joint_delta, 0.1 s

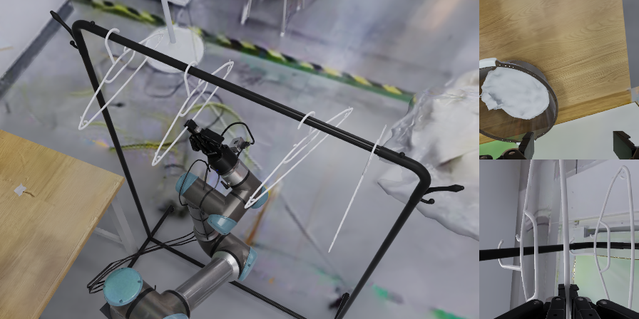R joints 182 -211 126 -175 -134 -165, 65 -683 555, 69 15 71, 69 16 -71, 8. L joints 73 -125 111 -103 -81 -15, 379 356 436, 48 2 -88, -1 100 1, 87. Camera -566 -134 1671, 34 -42 -84, -76 -65 1

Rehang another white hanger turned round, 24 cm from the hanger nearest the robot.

R500495501504500500492 L500500500500500500501
